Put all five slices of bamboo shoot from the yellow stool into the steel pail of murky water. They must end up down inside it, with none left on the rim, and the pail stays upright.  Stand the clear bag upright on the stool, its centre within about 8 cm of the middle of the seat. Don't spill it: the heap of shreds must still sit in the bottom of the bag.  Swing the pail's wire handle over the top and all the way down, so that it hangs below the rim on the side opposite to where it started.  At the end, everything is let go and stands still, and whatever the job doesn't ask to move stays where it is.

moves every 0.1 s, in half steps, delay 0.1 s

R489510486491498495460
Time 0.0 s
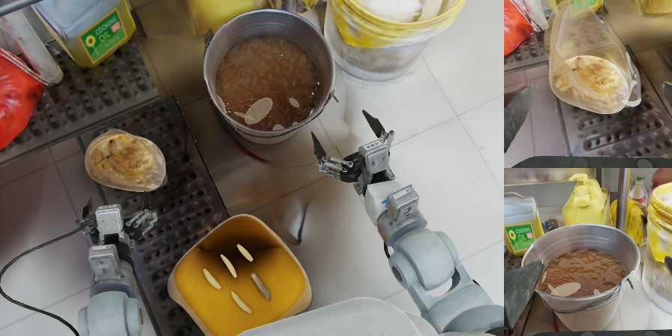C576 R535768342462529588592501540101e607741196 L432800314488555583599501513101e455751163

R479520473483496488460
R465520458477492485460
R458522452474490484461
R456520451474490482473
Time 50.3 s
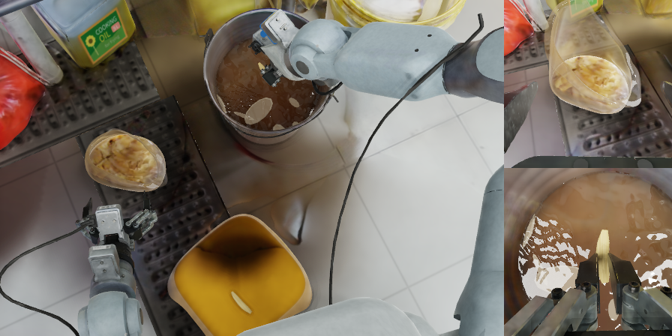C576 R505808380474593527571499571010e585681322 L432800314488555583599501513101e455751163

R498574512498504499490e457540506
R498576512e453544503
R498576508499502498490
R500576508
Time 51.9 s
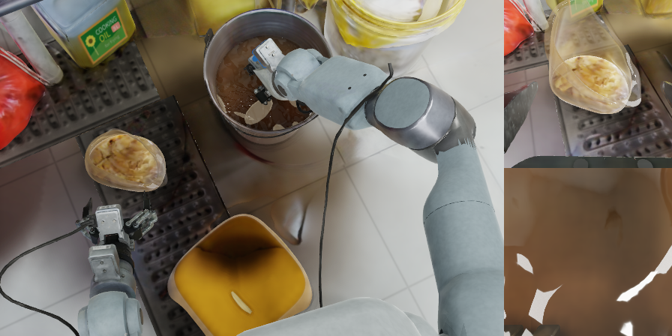C576 R503848385477594526575500566010e562711318 L432800314488555583599501513101e455751163

R496512499
R496512499500500500524e497518491
R498516499500500500524
R497512495500502500520
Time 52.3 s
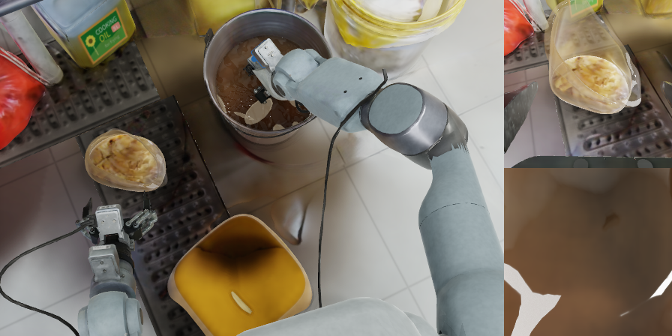C576 R503850386478594526575499567013e560714317 L432800314488555583599501513101e455751163

R497504497500500500506
R493500496
R494500498
R494500498
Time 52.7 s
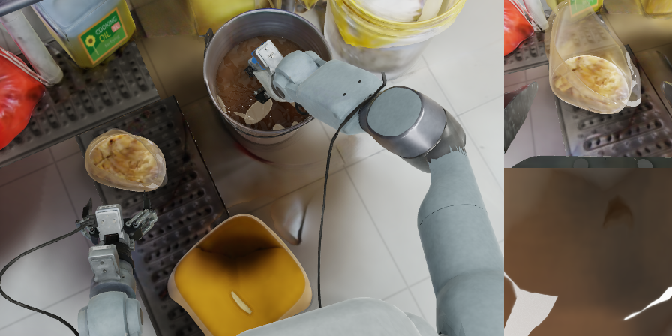C576 R503851386478594526575499566033e560715316 L432800314488555583599501513101e455751163

R495502496
R495502496
R497502497
hold
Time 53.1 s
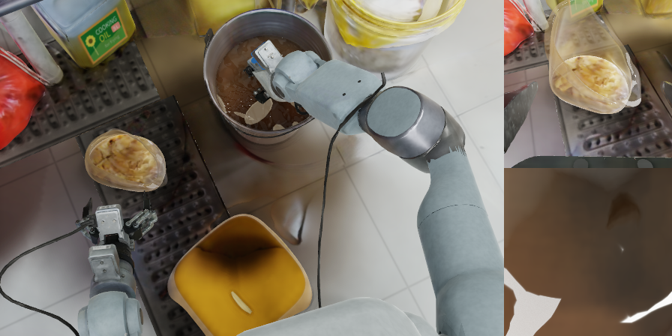C576 R503851385478594526575500566033e560715316 L432800314488555583599501513101e455751163

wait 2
R501470496
R502442492502498501500
R502406492501496502500
R499390483501494504500
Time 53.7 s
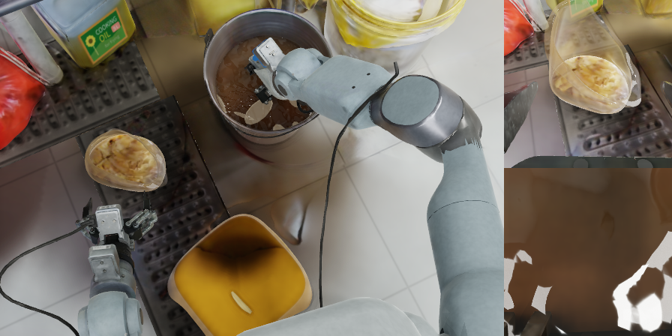C576 R504844385478594527575499567033e566708319 L432800314488555583599501513101e455751163

R496382480501492504500
R497384476501492502500
R497384476501494502500e566426501
R499384477499494504500e564430496
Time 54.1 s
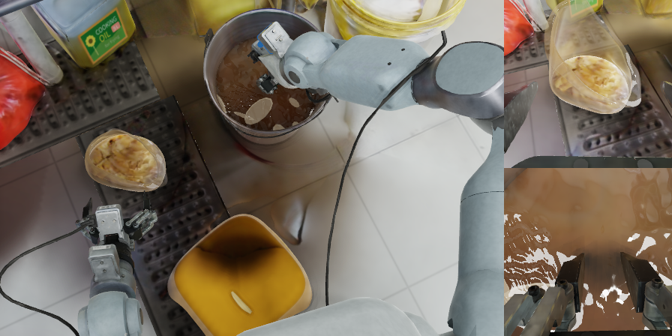C576 R505821382475593527572499570033e580691322 L432800314488555583599501513101e455751163

R496388463499494502500
R497392453
R491418433498494499500
R491438426
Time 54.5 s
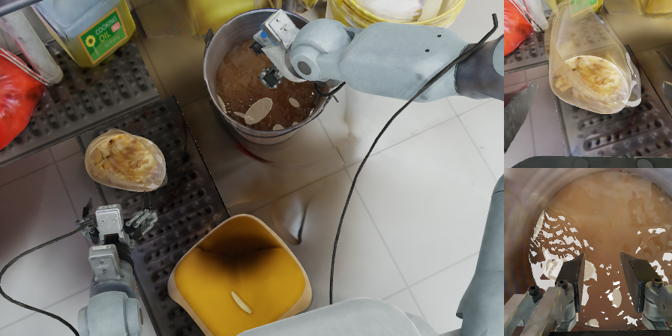C576 R505800375474593527570499571033e591678321 L432800314488555583599501513101e455751163

R491464420496498499500e510454495
R490478422494498498500e499458498
R493486427497498495500
R493492427497498495500
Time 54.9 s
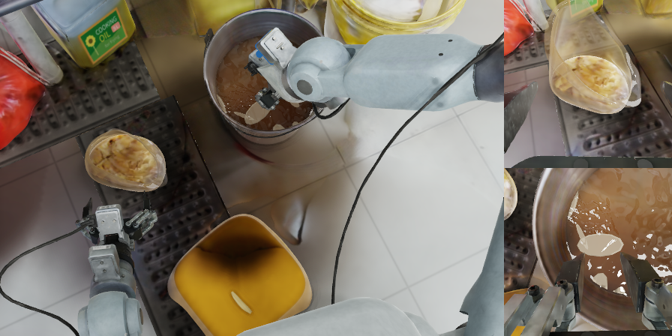C576 R504793360475594524570500572033e594670319 L432800314488555583599501513101e455751163

R490498422497498497500
R490498428497500497500e487482502
R492498424495500496500e482482503
R493498427
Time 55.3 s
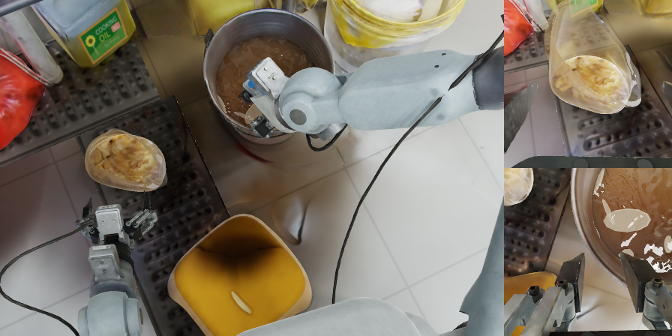C576 R502792346477595522570500571033e592668320 L432800314488555583599501513101e455751163

R493502427497498497500
R492502422495498494500
R490500422495500494500
R490500424495500496500
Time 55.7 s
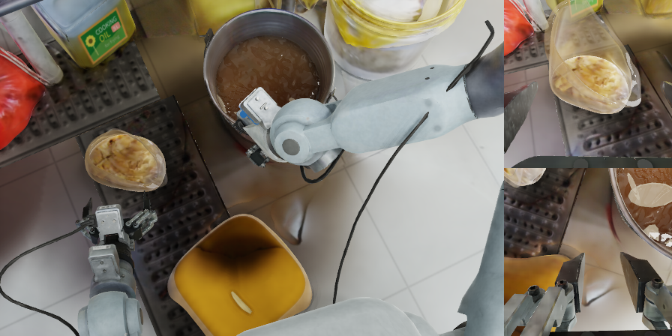C576 R500792332481596520570499571033e589667321 L432800314488555583599501513101e455751163

R492502424
R492500422495498496500
R492500422493498496500
R488500428497500497500e479524506
